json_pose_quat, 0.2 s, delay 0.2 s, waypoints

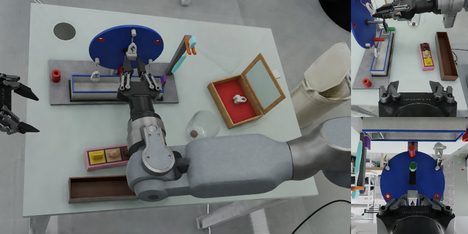R 623 18 196, 98 3 -20, -3 100 -1, 22. L 501 220 150, 3 -64 -76, -100 -4 -1, 72. Camera 161 195 880, 40 -33 -86, -13 -94 31
{"right": {"position": [0.623, 0.018, 0.196], "rotation": [0.634, -0.016, 0.773, 0.005], "gripper": 0.022}, "left": {"position": [0.501, 0.220, 0.150], "rotation": [0.235, 0.677, -0.650, 0.251], "gripper": 0.072}}

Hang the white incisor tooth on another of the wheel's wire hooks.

{"right": {"position": [0.622, 0.018, 0.196], "rotation": [0.633, -0.017, 0.774, 0.005], "gripper": 0.034}, "left": {"position": [0.501, 0.221, 0.150], "rotation": [0.239, 0.680, -0.648, 0.247]}}
